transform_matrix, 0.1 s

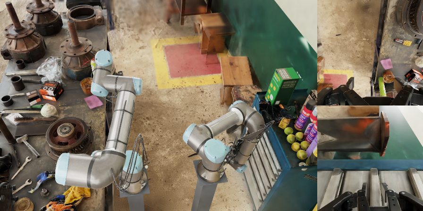R 431 -666 277, 56 -83 -1, 0 -1 100, 36. L 377 282 1094, 47 0 -88, -2 100 -1, 88. Camera -790 202 2138, 67 -10 -73, -15 -99 0
right matrix: 0.830 0.003 0.557 0.431 0.557 -0.005 -0.830 -0.666 0.000 1.000 -0.006 0.277; gripper: 0.036
left matrix: -0.882 -0.022 0.471 0.377 -0.025 1.000 -0.001 0.282 -0.471 -0.013 -0.882 1.094; gripper: 0.088

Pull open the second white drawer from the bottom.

right matrix: 0.832 0.002 0.555 0.433 0.555 -0.002 -0.832 -0.670 0.000 1.000 -0.003 0.279
